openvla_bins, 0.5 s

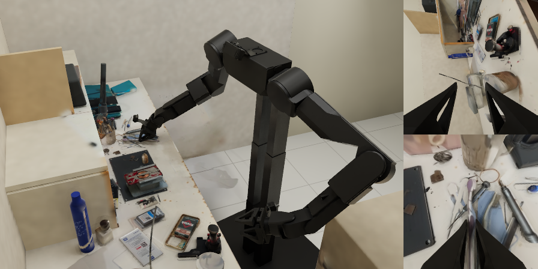R -310 23 2163, -62 66 42, -6 -57 82, 16. L 130 304 1409, -89 11 44, 32 84 44, 54. Base. Camera 1261, 0 -83 -56

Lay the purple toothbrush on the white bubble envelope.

133 114 114 128 132 125 0 128 128 128 128 128 128 137 128 128 128
